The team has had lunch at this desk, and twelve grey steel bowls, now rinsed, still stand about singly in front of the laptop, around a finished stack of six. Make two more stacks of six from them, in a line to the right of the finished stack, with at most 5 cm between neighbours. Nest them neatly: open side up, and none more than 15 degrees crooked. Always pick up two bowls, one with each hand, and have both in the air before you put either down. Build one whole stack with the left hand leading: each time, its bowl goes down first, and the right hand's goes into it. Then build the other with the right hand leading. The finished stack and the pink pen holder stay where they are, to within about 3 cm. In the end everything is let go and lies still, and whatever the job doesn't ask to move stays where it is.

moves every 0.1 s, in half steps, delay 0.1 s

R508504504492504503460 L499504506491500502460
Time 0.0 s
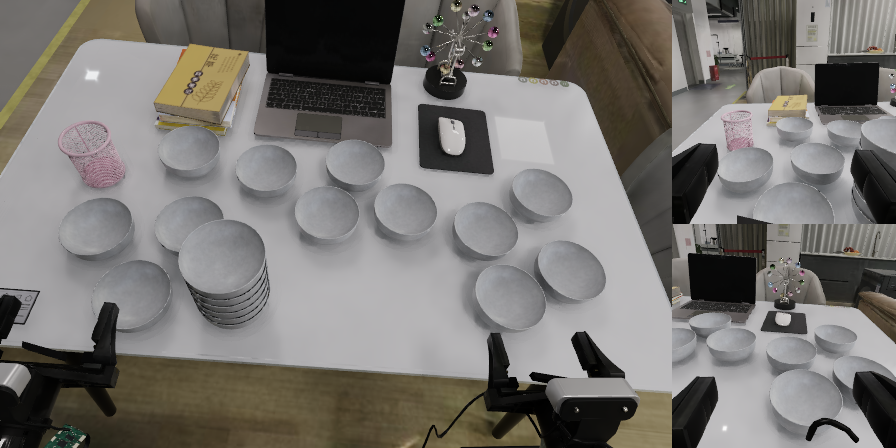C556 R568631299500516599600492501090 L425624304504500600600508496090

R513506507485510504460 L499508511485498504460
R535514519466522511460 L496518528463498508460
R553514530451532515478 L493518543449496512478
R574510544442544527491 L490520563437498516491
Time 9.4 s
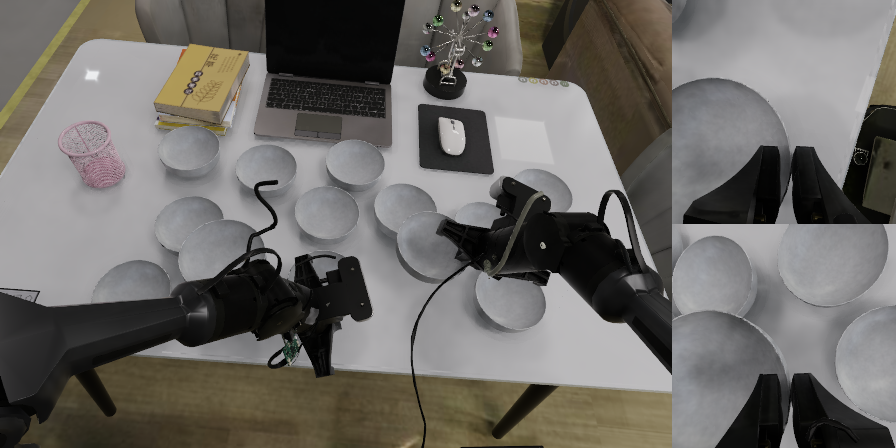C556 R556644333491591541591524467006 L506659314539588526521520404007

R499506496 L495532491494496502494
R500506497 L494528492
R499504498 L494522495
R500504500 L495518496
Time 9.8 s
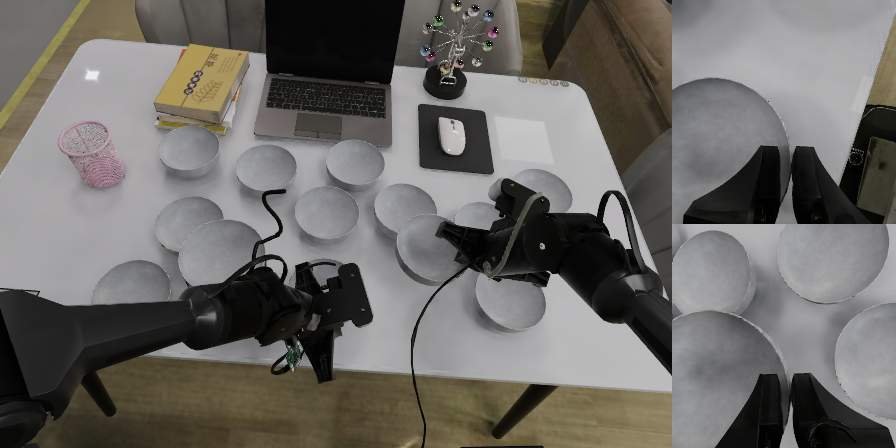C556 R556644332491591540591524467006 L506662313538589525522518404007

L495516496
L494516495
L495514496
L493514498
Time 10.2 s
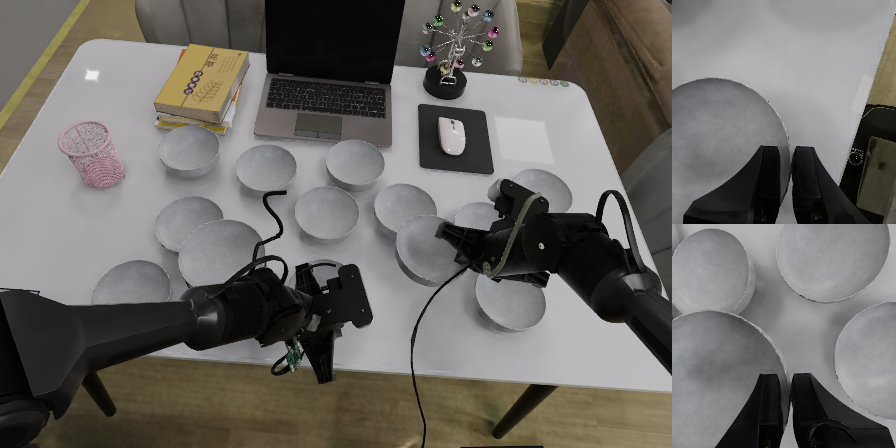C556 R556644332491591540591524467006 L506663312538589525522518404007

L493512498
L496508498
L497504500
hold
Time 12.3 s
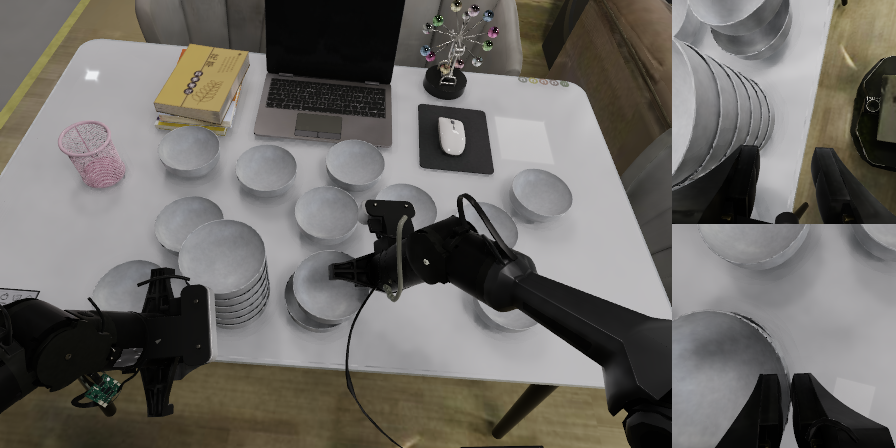C556 R517654327476593528597520516006 L455646303533588535517531406034

R486510508506488495495 L369558550471446505500
R490504507508490497495 L407550534472460499500
R492498509508492497495 L437540520476472495500
R495494509507494500495 L475522510482488493500
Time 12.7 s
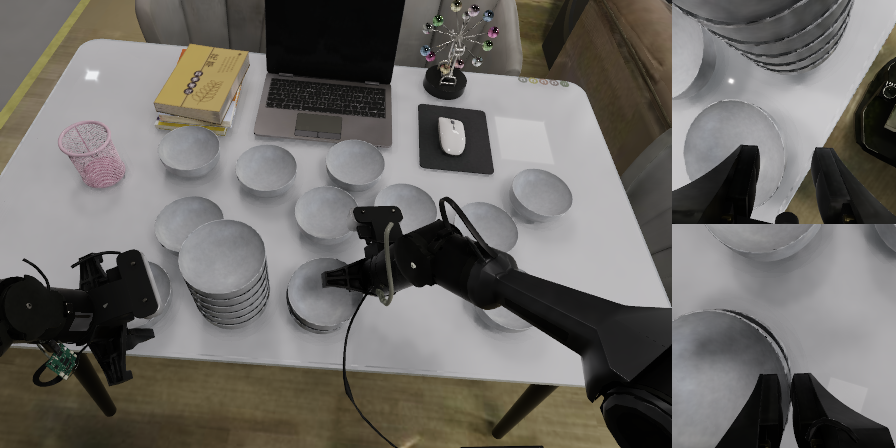C556 R516657327477594527596518520006 L437652311522591535539524411034

R496490508507496500495 L494514502487496493500
R496488508507496500495 L506512498488500494500
R496488505506498501495 L508512494488500494500
R498488507506498501495 L510512493488500494500
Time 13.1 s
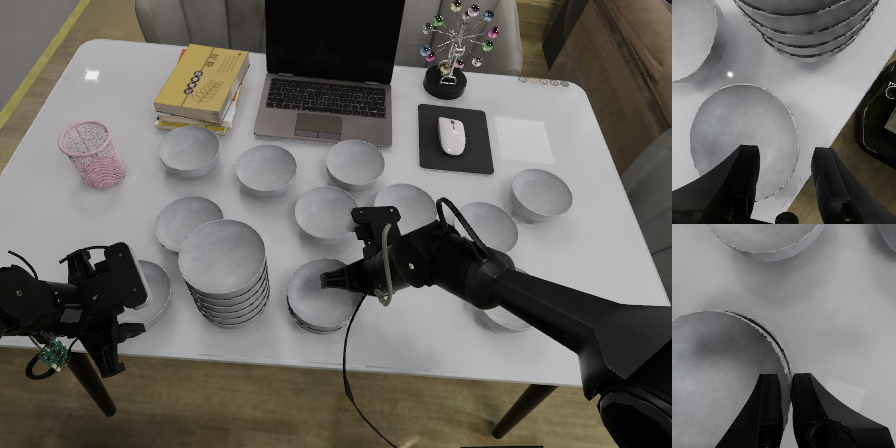C556 R516658327477594527596518522006 L434653312521591534543523412034

R498490507 L510512493488500494500
R496490505 L508510494491500495500
R497492502 L505506494493500498500
R498494501 L504502495
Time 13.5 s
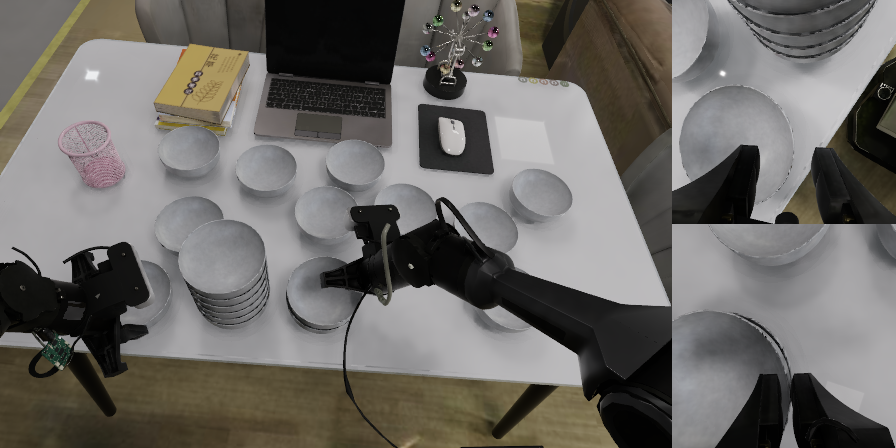C556 R516657328477593528596517523006 L435654312523592531543519412034

R500494500
R500496500
hold
hold
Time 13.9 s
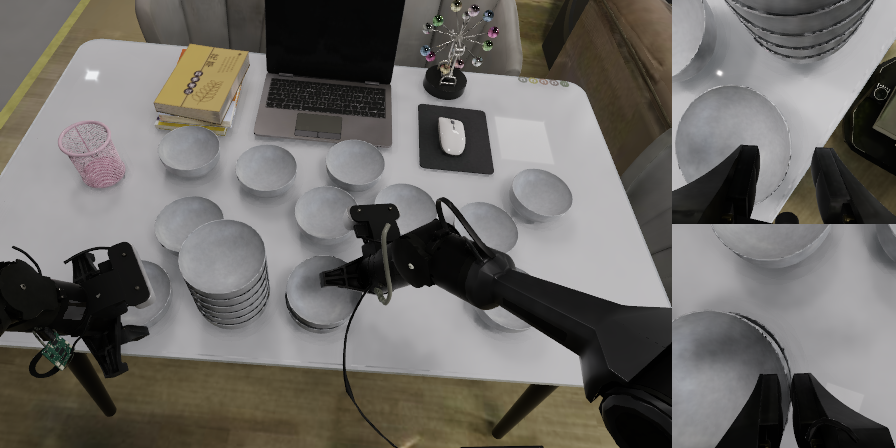C556 R516657328476593529596517523006 L436654311523592530544518412034

hold
hold
hold
R500500500500500500529
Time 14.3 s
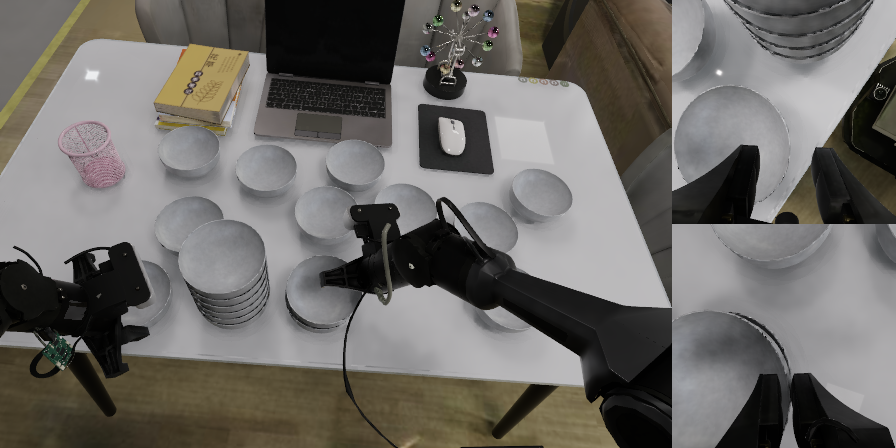C556 R516656328476593529596517523006 L436654311523593530544518412034

R501498502500502500529
R508488504501506504521
R515478506500512507500
R537468515500520510500
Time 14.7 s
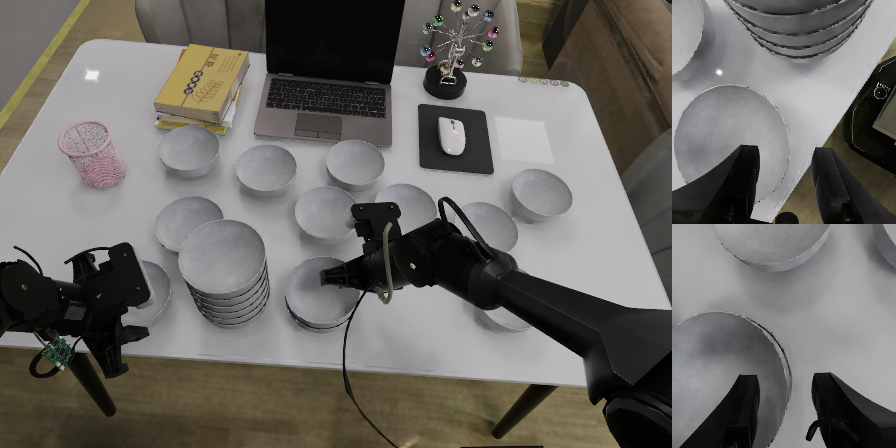C556 R516654329475592531596518522034 L436654311523593530543518412034

R555464519500530513500
R589478527497536510500
R617494534495540504500
R642510540493542498500
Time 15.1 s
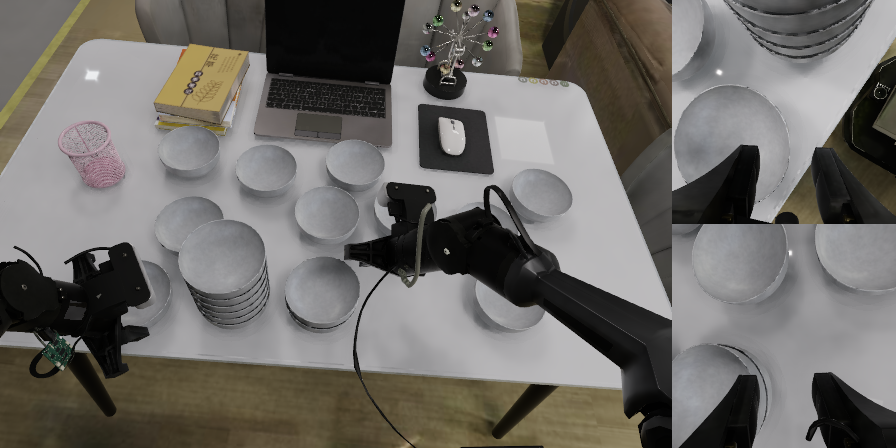C556 R526648334476589537597523507034 L436654311523593530543518412034

R654518543494542495500
R661520542494542492500
R663524544495540491500
R663526544497538492500
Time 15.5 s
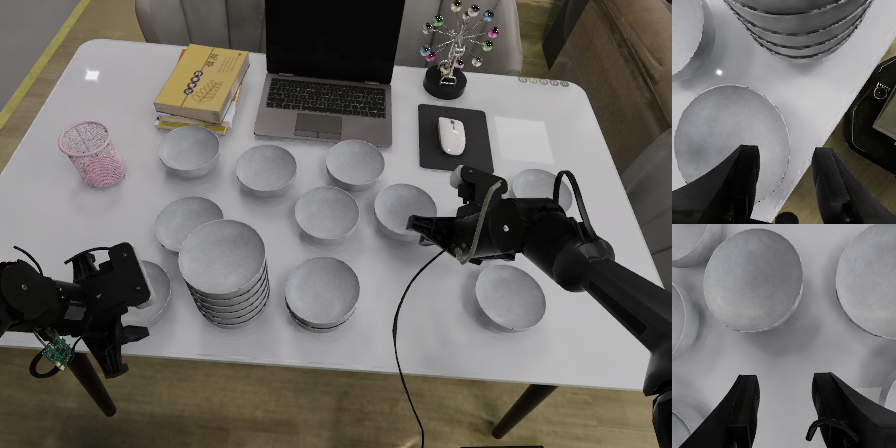C556 R550648342487590542596522482034 L436654311523593530543518412034

R665526547498536491500
R651522545501532492500
R639518542504528492500
R602514530502518493500
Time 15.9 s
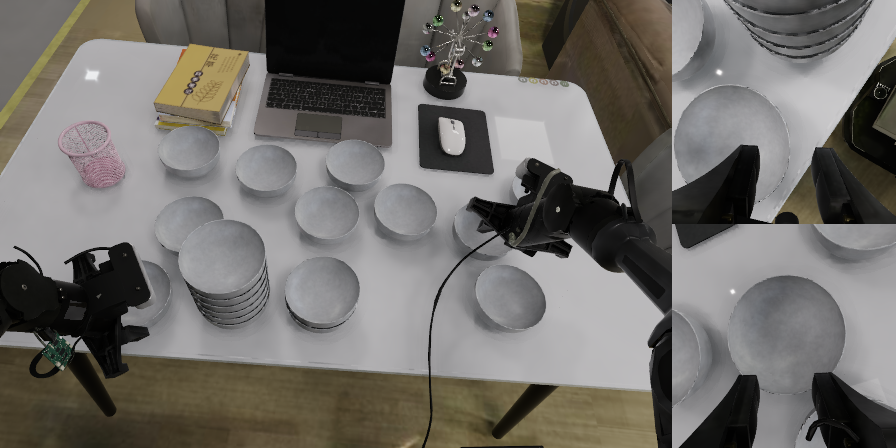C556 R576651350500590544590519461034 L436654311523593530543518412034

R573512522501512494500
R537510512
R519508505
R510508503
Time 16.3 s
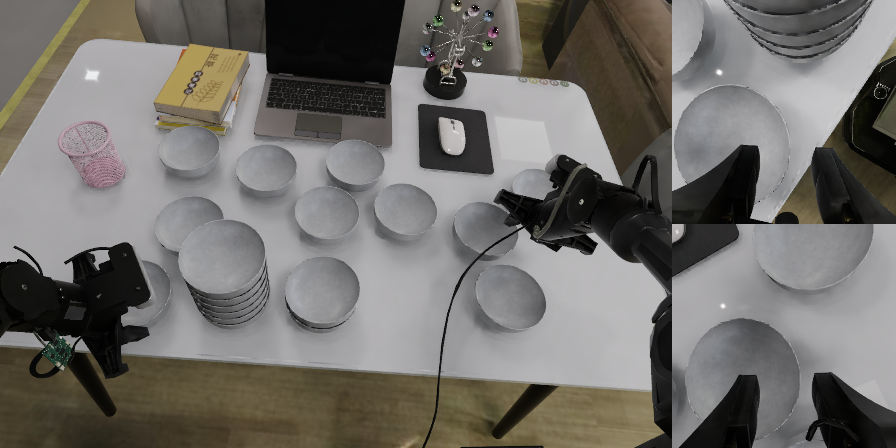C556 R586652353505589545587518455034 L436654311523593530543518412034

R508506504
R507506502
R508506501
R506506501
R504504502
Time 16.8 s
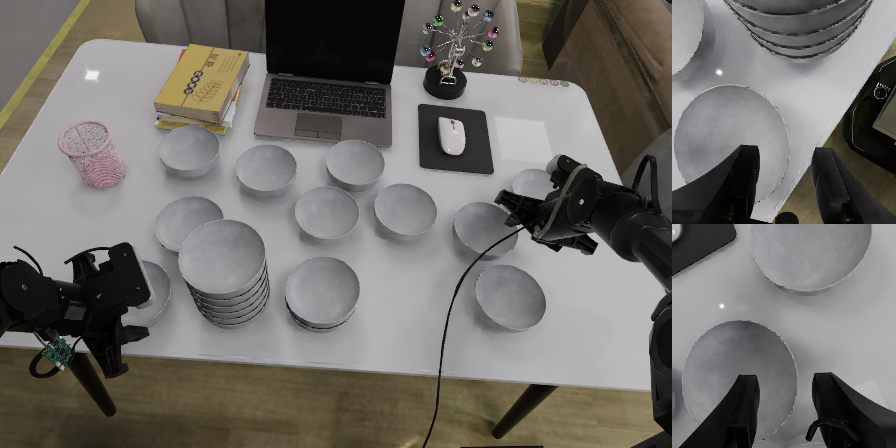C556 R587653353505589544587517454034 L436654311523593530543518412034

hold
hold
hold
hold
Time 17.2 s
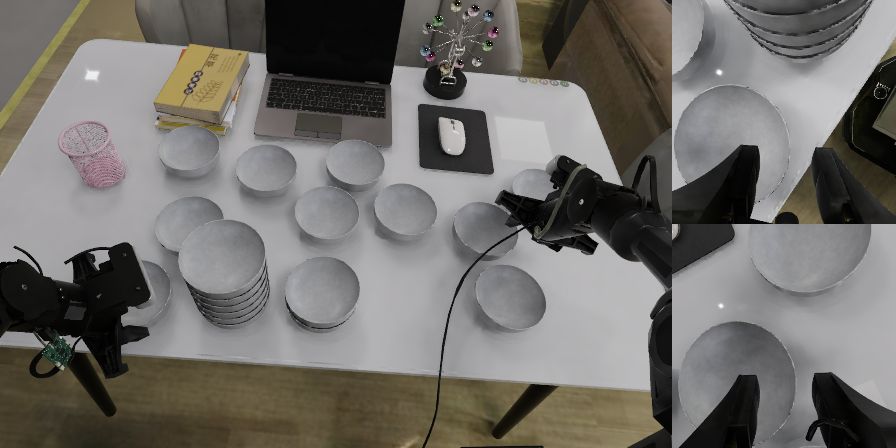C556 R587653353506590544587517455034 L436654311523593530543518412034

R500508500 L502510503500498500500
R500518500 L504518505500496500500
R502542499 L503540508499492498500
R501562494 L502560509499488498500
R500560493 L500558507500488497500
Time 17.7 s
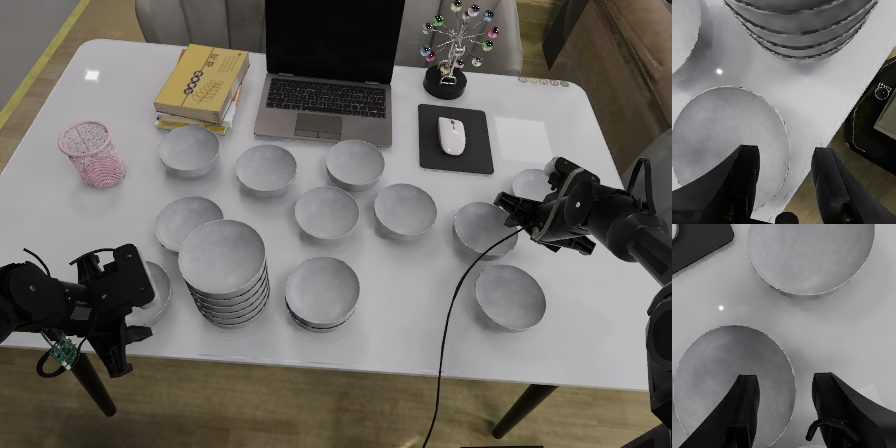C556 R588656354506589545588517455034 L436657312523593530545517412034

R498548494 L499546506502492499500
R496526495 L500528503
R496512495 L500516500
R495506494 L499508498
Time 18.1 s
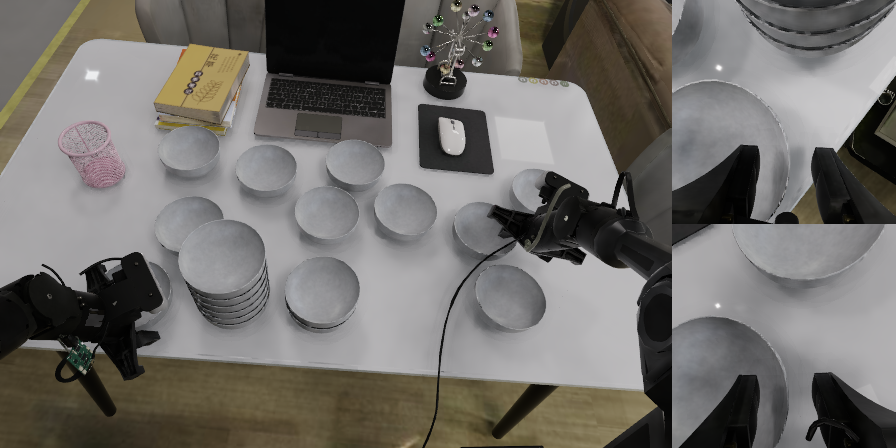C556 R588663354507589545588516456034 L436664313522593531548517414034

R495506494498504504500 L498506497
R495506494498504504500 L498506497
R495506494498504504500 L498506497
R495506494 L499506498
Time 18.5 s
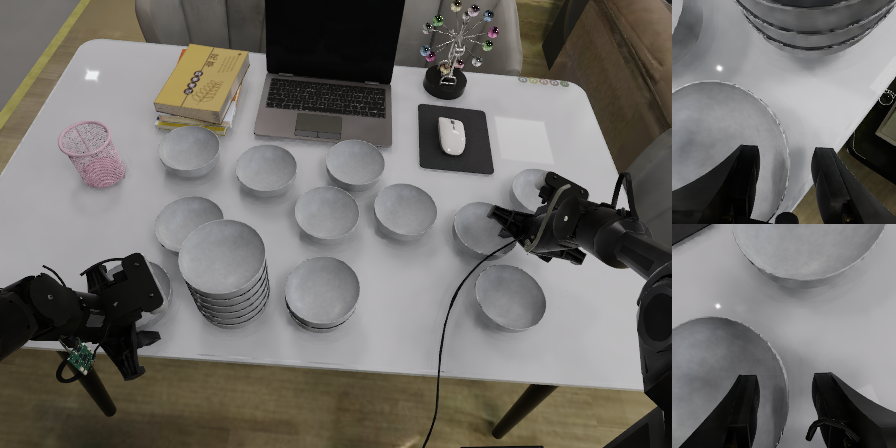C556 R588663354506589545588516456034 L436664313522592531548517414034

R496504495 L499504498
R498502497
hold
hold
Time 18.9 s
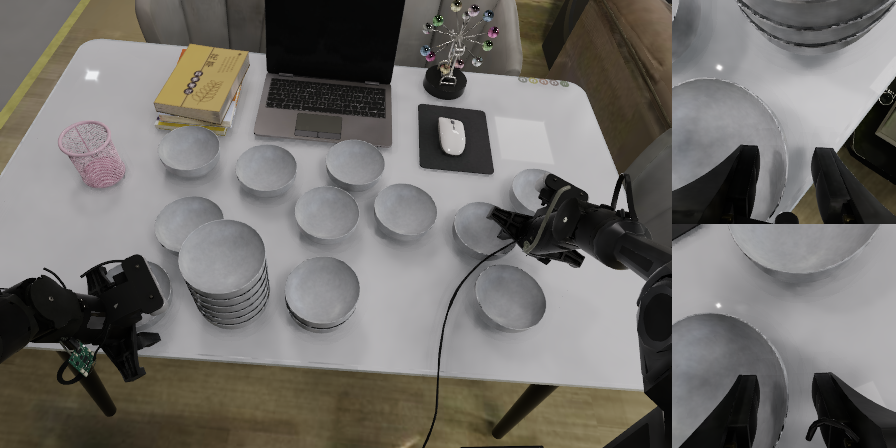C556 R588663353506590544587517454034 L436664313522593531548517414034

R499500498500500500467 L500500500500500500466
R499500498500500500467 L500500500500500500466
R500500500500500500481 L500500500500500500481
R500498500500500500495 L500500500500500500493
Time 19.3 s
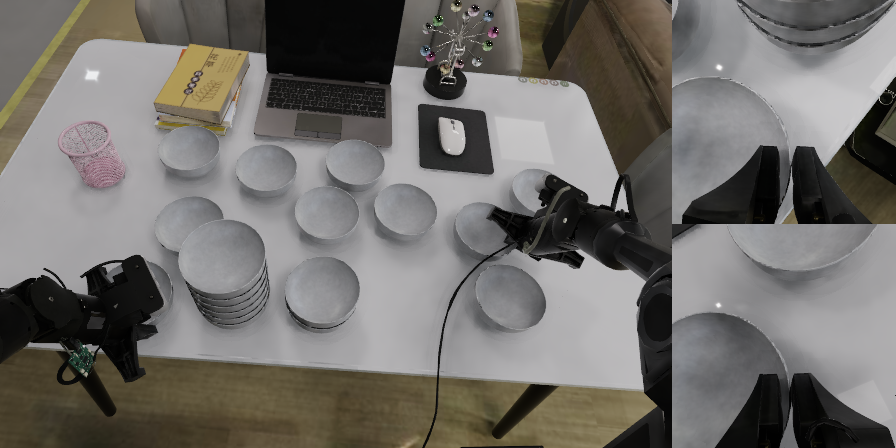C556 R588664353506590544587517454006 L436665312522593531548517414008

R500498500500500500495 L500500500500500500493
R500498500500500500495 L500500500500500500493
R493484500502502503495 L502486506502498499494
R486468498505506506495 L504472512503498498493
R465438491507506510495 L508438524506496495493
R448412485511506511495 L511406537511496494494
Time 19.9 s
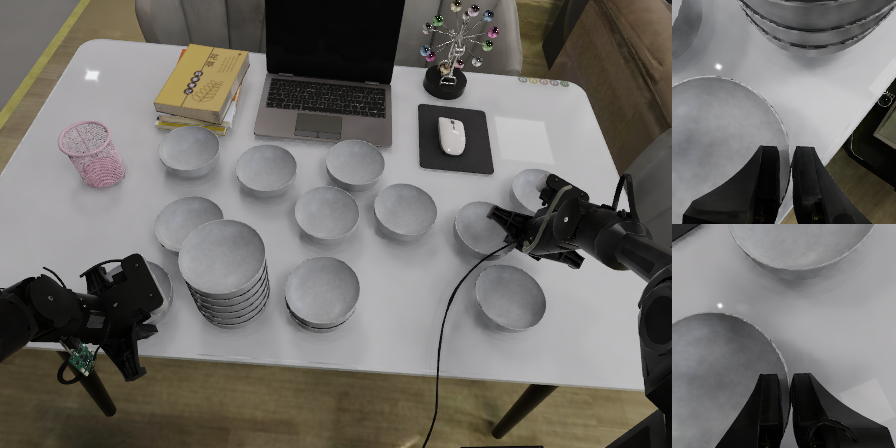C556 R587662353505589544586519453006 L437663313523592531550516415008

R445420481510500510495 L508410534512496496494
R451440482506496508495 L507426525509498498494
R471468489502496503495 L504456515
R485486494 L503472510
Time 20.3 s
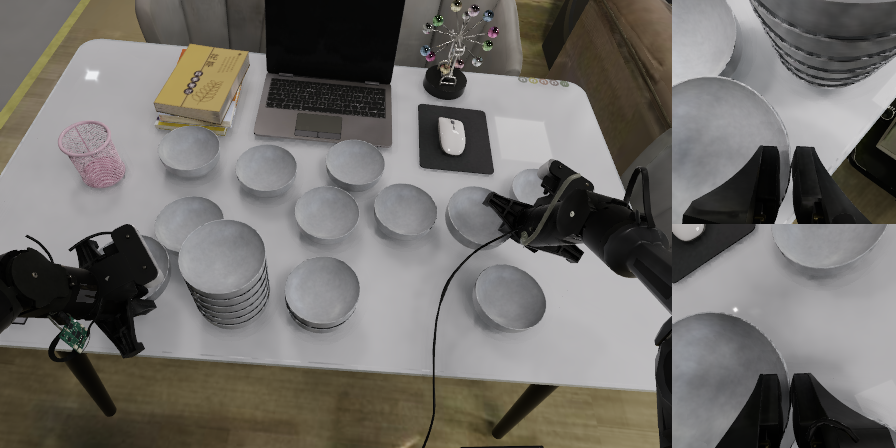C556 R579650350501587549585525454006 L438652317524591535552518417008

R494494499 L500482507
R497494500 L500484507
R498494501 L502482509
R498494501 L502482509
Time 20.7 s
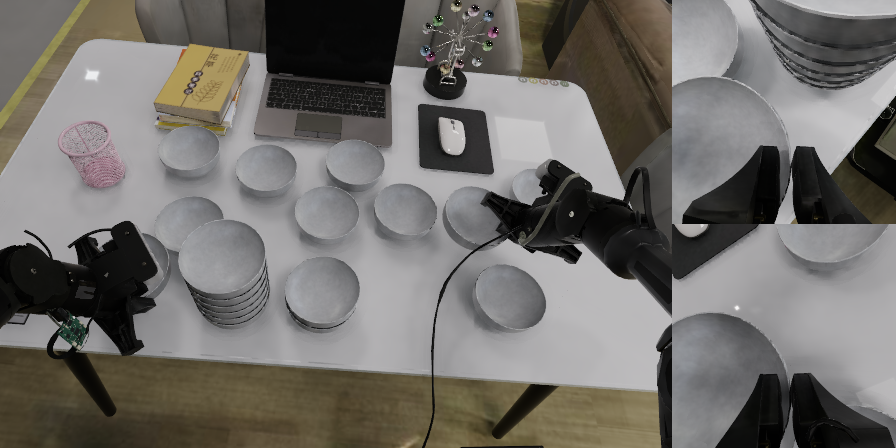C556 R578650350501588548585525453006 L438651318524591535552518417008

R498494501 L502486506
R498496501 L501492504
L500496503
hold
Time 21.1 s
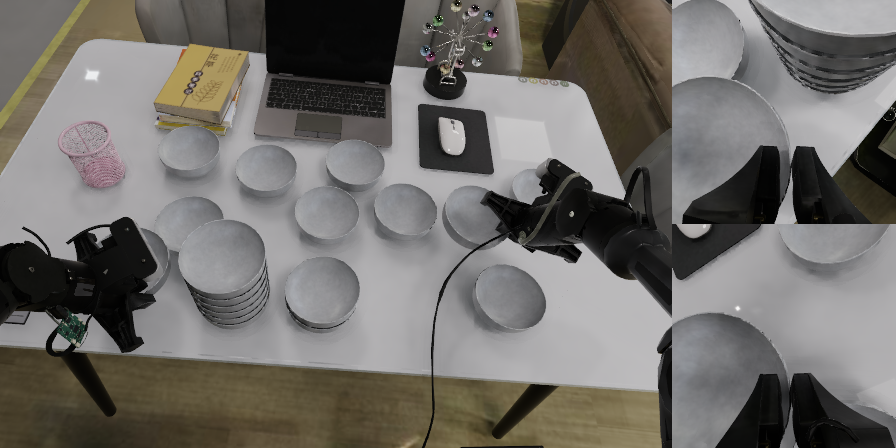C556 R578649350500587549585525454006 L438650318524590536552520417008

hold
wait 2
R493494498500498500495 L502484506
R486490495500496500495 L503470510503498500494
R466480488502490499495 L511428524506500501494
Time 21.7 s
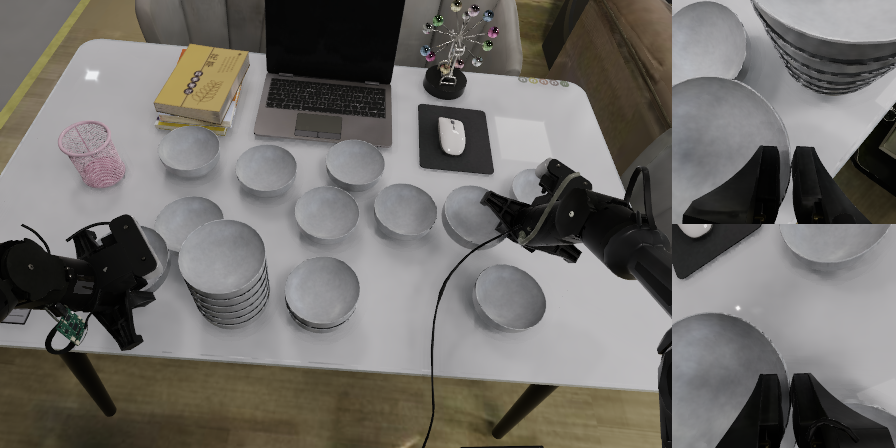C556 R577649349500587549585526454006 L438648319524590537552520417008

R451472482502484499495 L517396535508500501494
R428470475500476497495 L534380537510504503494
R411470470498470497495 L547382535508506504494
R414476470498468497495 L572404525504512502494
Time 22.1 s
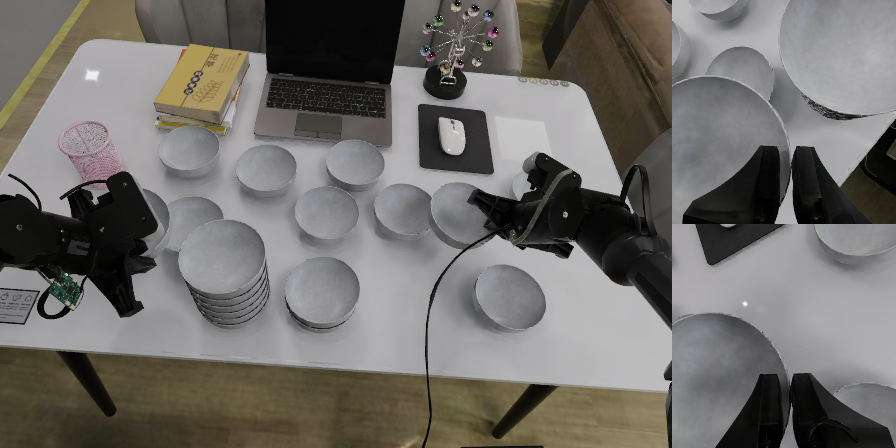C556 R568643347496586550589526463006 L442631325524588541550525417008

R422482474498472497495 L592426518498518501494
R447490483499480498495 L626454509497530500494
R463496488499486498495 L651468503498540501494
R484500495499492498495 L668486492502548503494
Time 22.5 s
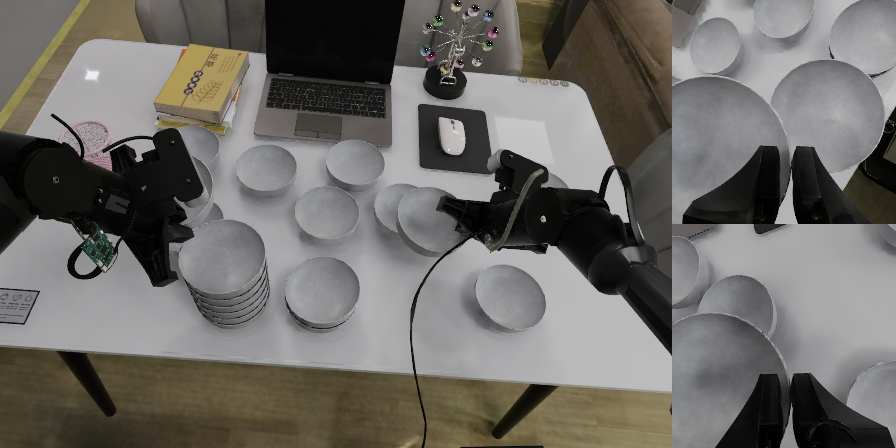C556 R555639343489587549594525477006 L463618327530589536535525410008

R493504498 L673500486505550506494
R500504500 L659522476508542507494
R500504500 L642536471509534505494
R500504500 L614560471506516501494
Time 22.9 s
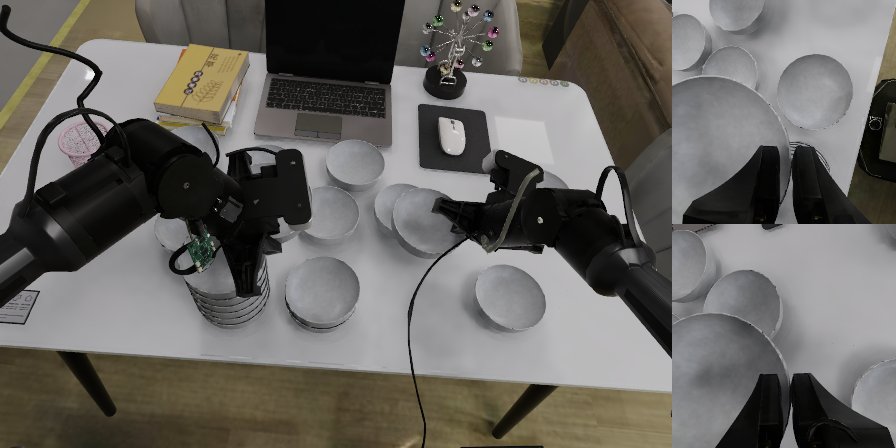C556 R555639343488587548594525478006 L487621323534590527510525404008

R498504501 L595574472503502498494
R498504501 L566586474498488497494
L545592473495482496494
L526580478495480496494
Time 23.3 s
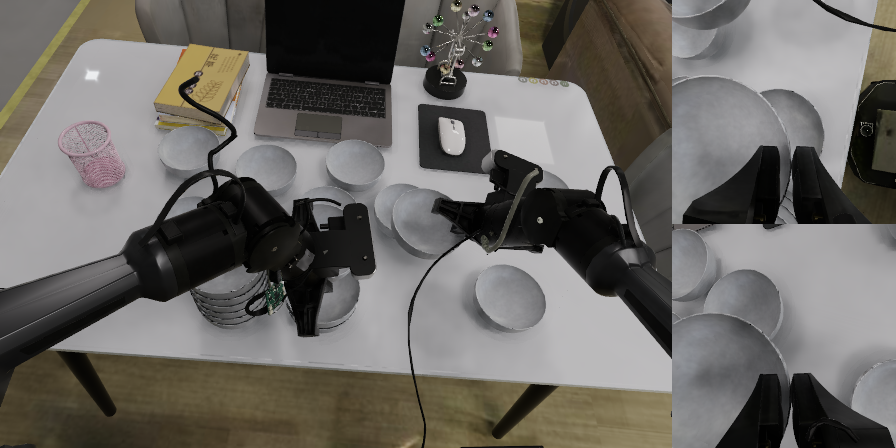C556 R554639343488587548595525479006 L502635317532592523508522403008

L515564483498480497494
L510544490499484496494
L507532492501488494494
L505522496504492495494
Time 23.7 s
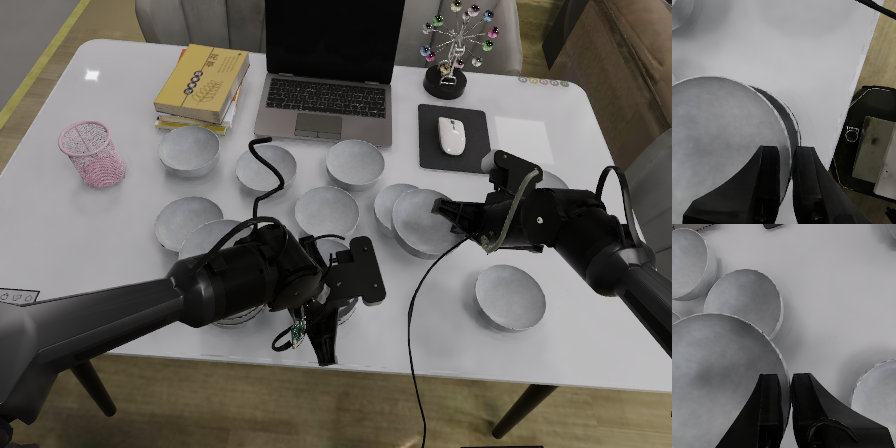C556 R554639343488587548595524479006 L505649313529593521520516403008

L503518498505494496494
L503510500505498496494
L501504502
L500498503505500496494
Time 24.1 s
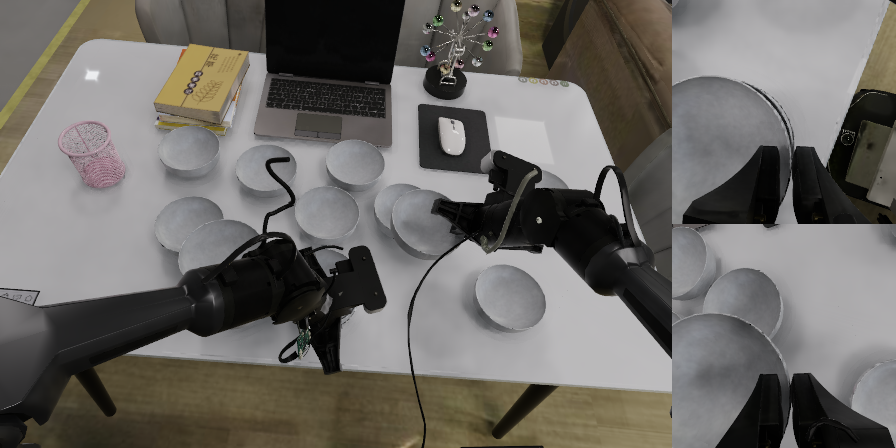C556 R554640343488587548595524479006 L505652312528593522523515404008

L498496504506500498494
L498494504506502498494
L500494503506502498494
L500492503506502498494
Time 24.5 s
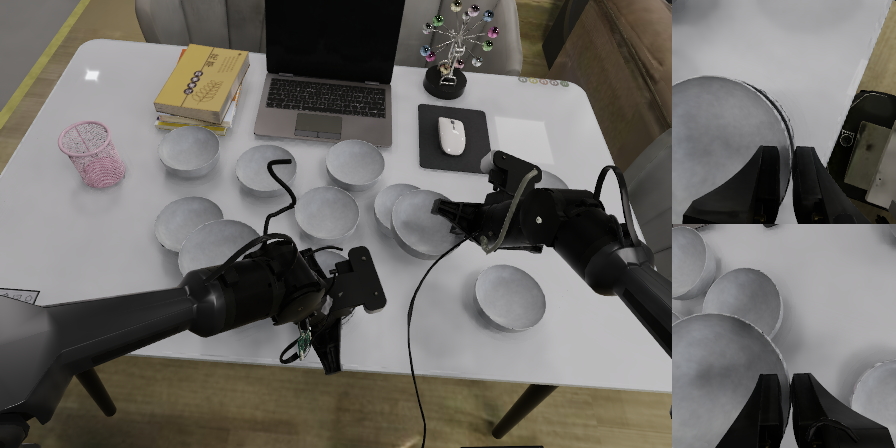C556 R554640343488587548595524479006 L505652312528593522524515404008

L500492503506504498494
L498492504506502498494
L498492501
L498492501
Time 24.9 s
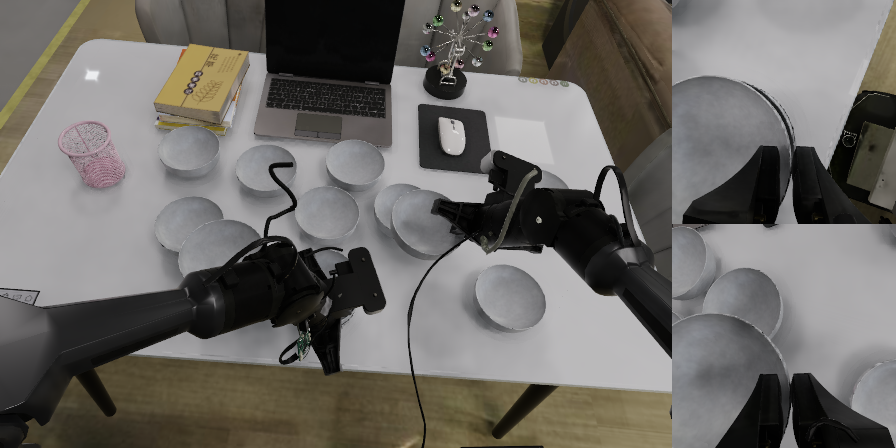C556 R554640343488587548595524479006 L505653312529593523524516404008

L501492502
L501494502
hold
hold
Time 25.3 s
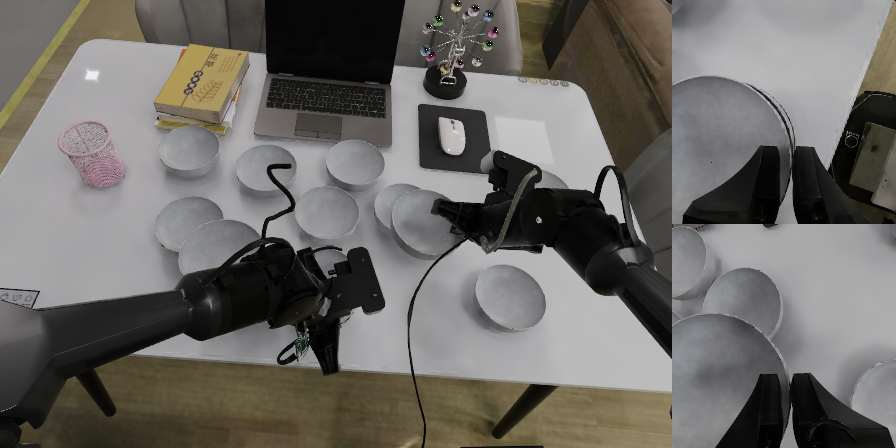C556 R554640343488587548595524479006 L505652312529593524523517404008

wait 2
L500500500500500500528
L498498501500500500528
L496484505499492496519
L493472510498486491500
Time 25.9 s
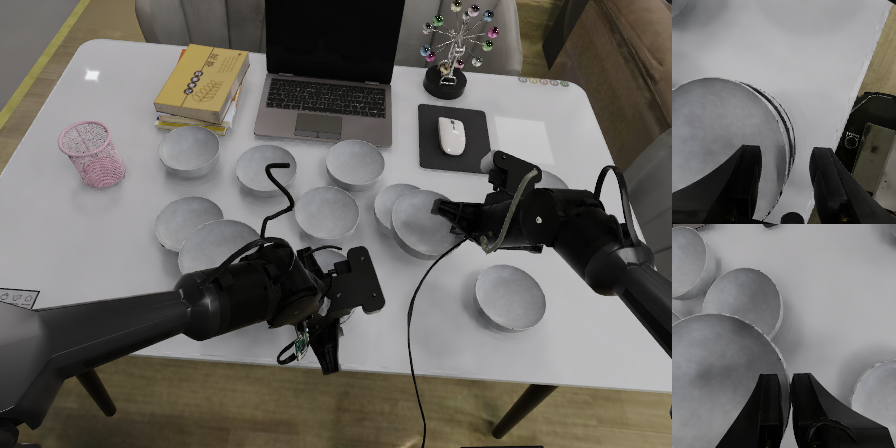C556 R554640343488587548595524479006 L505651312530592524524517404033

L480448533497470482500
L466428554496458475500
R486496495500494500496 L441424588498444471500
R471492492500490500496 L426426610499436473500
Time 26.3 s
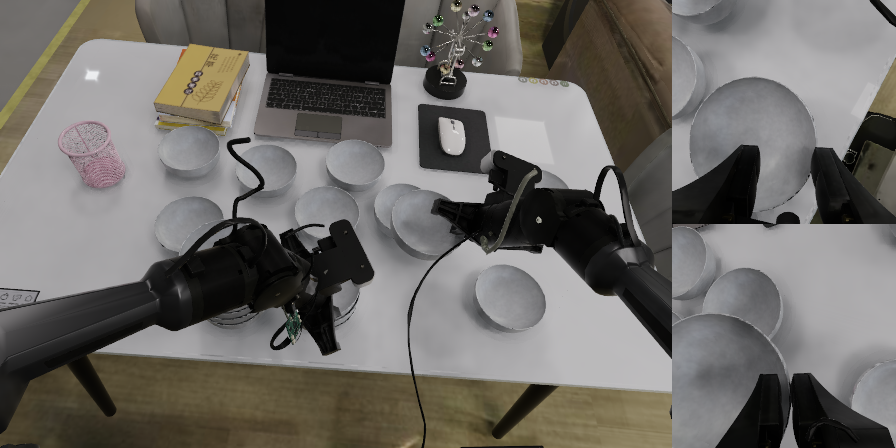C556 R554640343488587548595524479006 L500641320535588531544514411034

R433482481502476499496 L405444626496426472500
R400472468502464499496 L393458630494418469500
R372468455503456500496 L381480614487412467500
R359466447504452502496 L377494602484410462500
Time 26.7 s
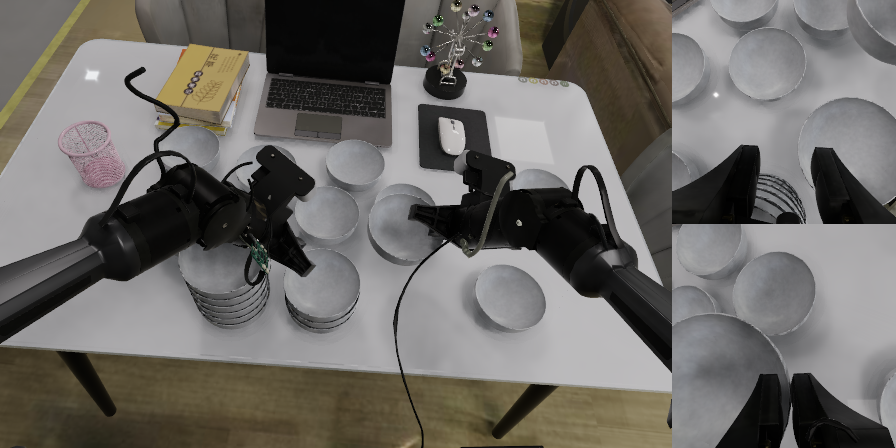C556 R543638340482587546597524492006 L485634338531585543575506434034

R372482452501458502496 L369516583481410462500
R389496457500462500496 L364534569479410463500
R423516469498470497496 L354562547479416473500
R446534476497476492496 L348584531478422481500
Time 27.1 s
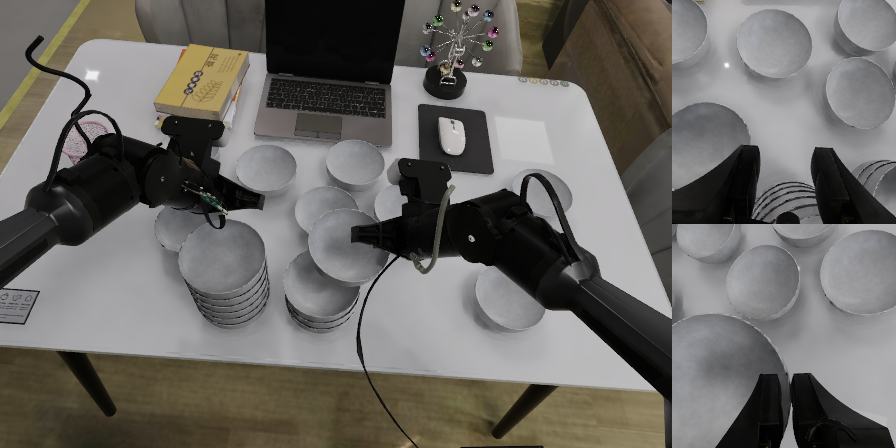C556 R521635333471586542596525516006 L462636351522584549597486480034

R466540486497482490496 L355594518483436491500
R478538491497486490496 L365594508485448497500
R488534494498488491496 L400574504490464500500
R494528495500490493496 L428556502491476502500
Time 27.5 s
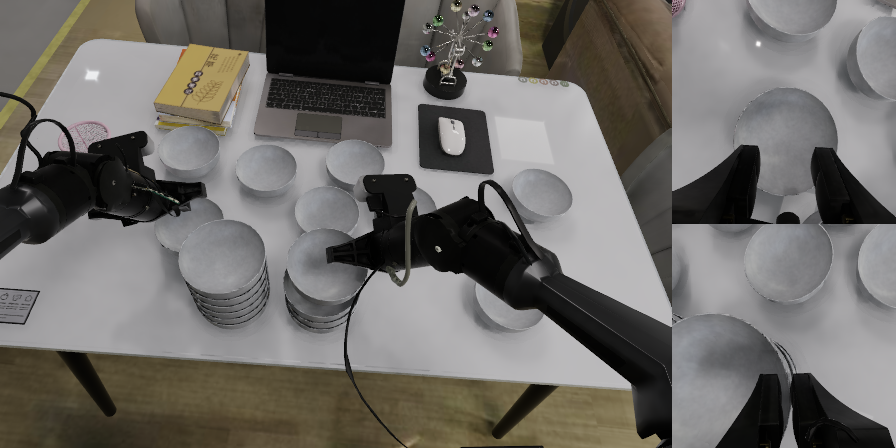C556 R515641331471588537594520526006 L439648353509588547597481517034

R496520495501492494496 L463534501496488501500
R499516496499494496496 L480522500496494501500
R501512494 L490518500
R504508495 L494516499
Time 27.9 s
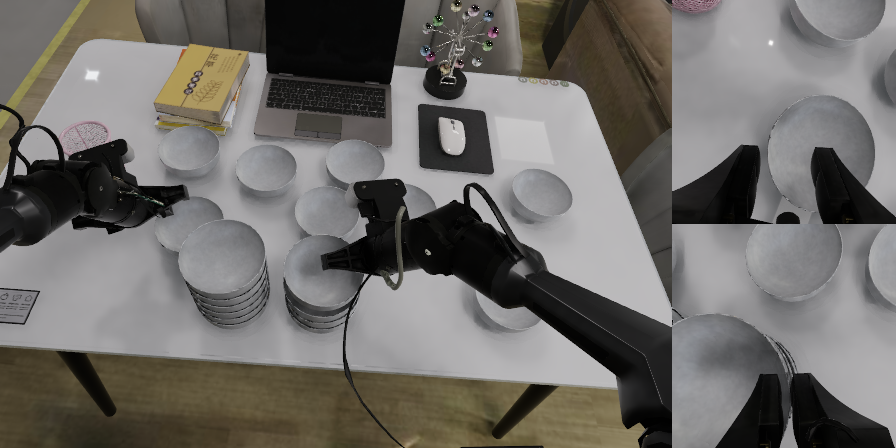C556 R514644331472589536594518529006 L433652353505588546595481525034

R504506495 L496516501
R504506495 L494516499
R504504495 L497512500
R504504495 L497506500
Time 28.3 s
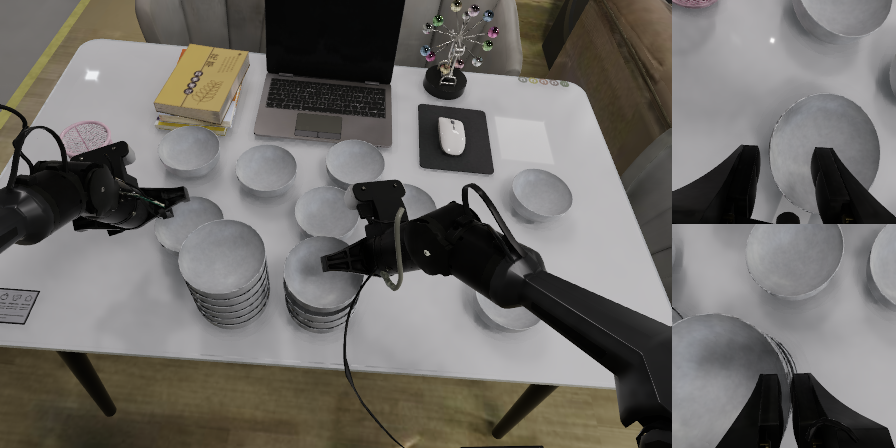C556 R514645330472589535594518530006 L433653353505589545595482525034

R502502496
hold
hold
hold
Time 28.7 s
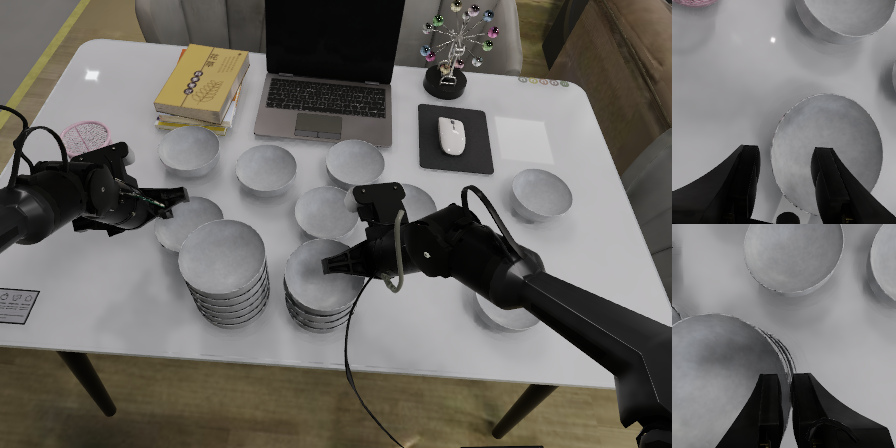C556 R515645330472590535594517530006 L433654353505589545595482526034

R500496500500500500530
R501496502500502500530
R500484510499508506521
R502470519499512511500
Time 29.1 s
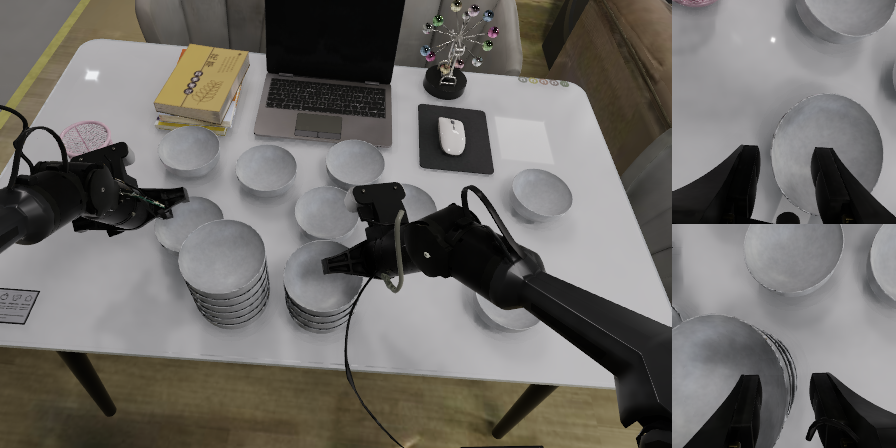C556 R515645330472589535594517530032 L432654353505589545595482526034

R507460542497520512500
R512456559495526514500
R523478596493526508500
R534504626491526502500
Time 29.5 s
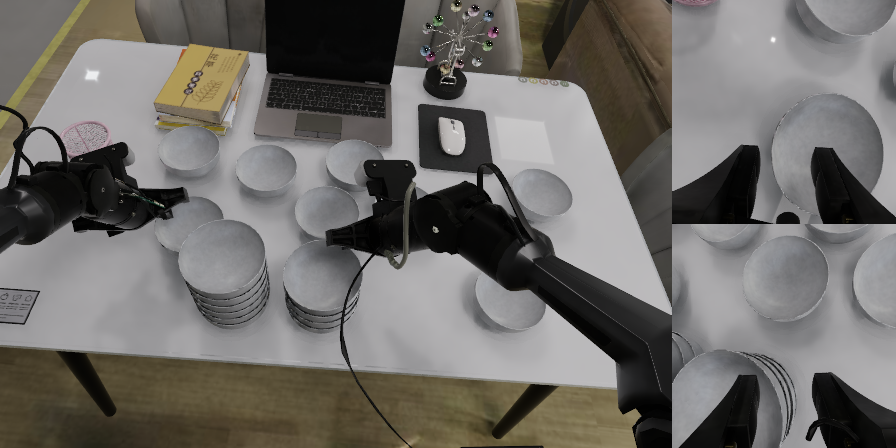C556 R516639338470587539595522522034 L432654353505589545595482526034

R543528651492522496500
R546536661497518492500
R548538665502514493500
R551536668507512492500
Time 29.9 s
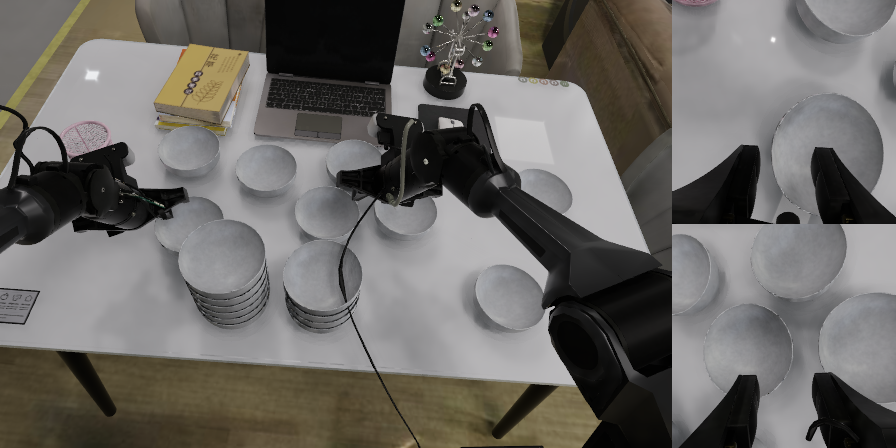C556 R521644363476589539597522509034 L432654353505589545595482526034

R552528657512510493500
R551518645518508494500
R539502606516506495500
R529488576515504496500
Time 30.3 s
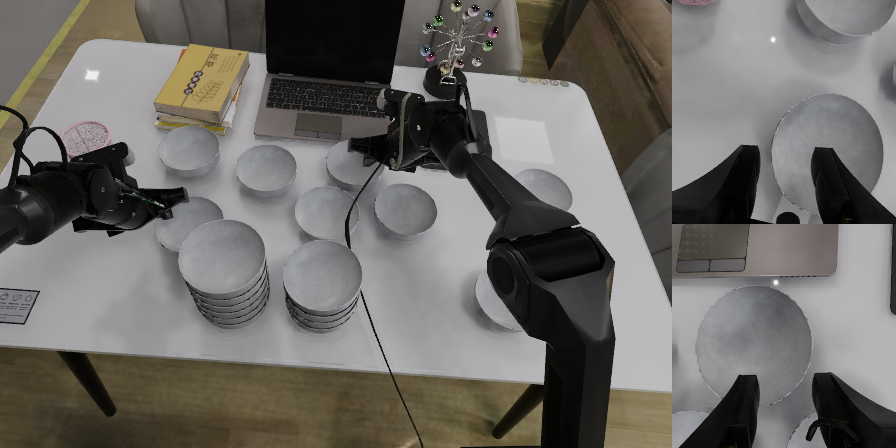C556 R529655392482587546598518504034 L432654353505589545595482526034

R518474539510502497500
R511464517509500498500
R508460507507500500500
R506456505507500500500
